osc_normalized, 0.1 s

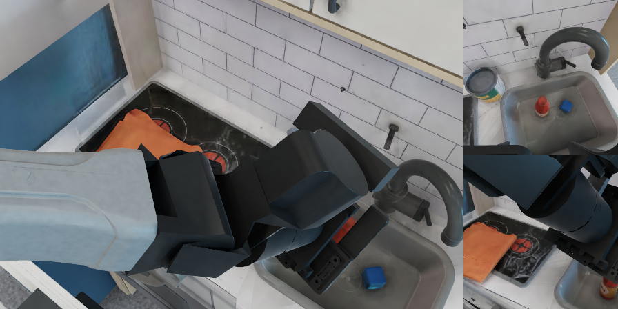R 344 -223 160, 71 -19 -68, -26 -97 0, 74. Camera 113 -278 638, 46 33 -82, 58 -81 0

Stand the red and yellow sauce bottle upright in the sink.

done
